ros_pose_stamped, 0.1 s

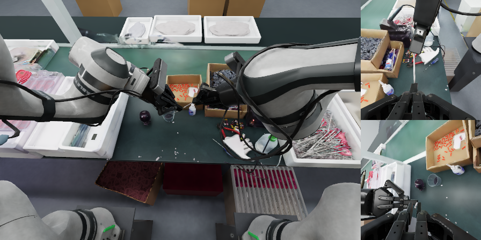R 397 -47 267, 30 68 -67, 0 -71 -71, 13. L 402 19 216, 0 -71 -70, -100 -1 0, 2. Camera 53 -13 702, 52 4 -85, 4 -100 -2
right_pose: {position: {x: 0.3973, y: -0.0467, z: 0.2673}, orientation: {x: -0.913, y: 0.056, z: -0.140, w: 0.380}}
right_gripper: {position: 0.0131}
left_pose: {position: {x: 0.4022, y: 0.0190, z: 0.2165}, orientation: {x: 0.655, y: -0.650, z: 0.272, w: 0.271}}
left_gripper: {position: 0.0023}

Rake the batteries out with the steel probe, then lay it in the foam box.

right_pose: {position: {x: 0.3972, y: -0.0477, z: 0.2672}, orientation: {x: -0.913, y: 0.057, z: -0.140, w: 0.379}}
right_gripper: {position: 0.0000}
left_pose: {position: {x: 0.4023, y: 0.0192, z: 0.2165}, orientation: {x: 0.656, y: -0.650, z: 0.272, w: 0.271}}
left_gripper: {position: 0.0000}
